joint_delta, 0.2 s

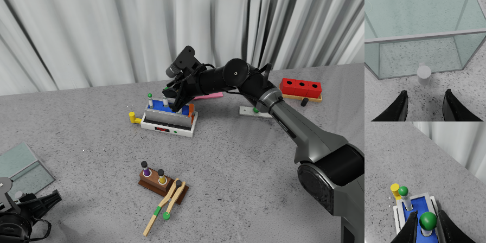R joints 18 122 -115 42 46 -56, 510 16 140, 47 68 -56, 82 -57 0, 16. L joints -1 54 -35 32 37 -49, 254 372 95, 67 37 -65, 48 -88 0, 33. Camera 8 50 657, 60 -8 -80, -14 -99 0

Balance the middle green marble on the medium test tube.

R508515476483506514494 L500500500500500500501
